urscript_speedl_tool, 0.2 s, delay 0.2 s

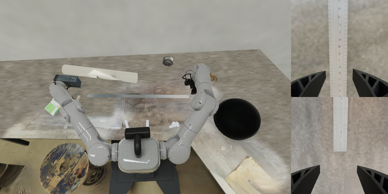R 355 1134 637, 0 100 0, 2 0 100, 50. L -634 1225 564, 0 100 0, -98 0 19, 46. Camera 1257, -2 89 46, 100 2 0

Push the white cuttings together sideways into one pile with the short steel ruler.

speedl(in_tool([-0.004, -0.003, -0.004, 0.00, 0.00, 0.02]), a=5) # right
rq_move(113) # right
speedl(in_tool([0.002, -0.003, 0.022, 0.00, 0.00, 0.00]), a=5) # left
rq_move(127) # left
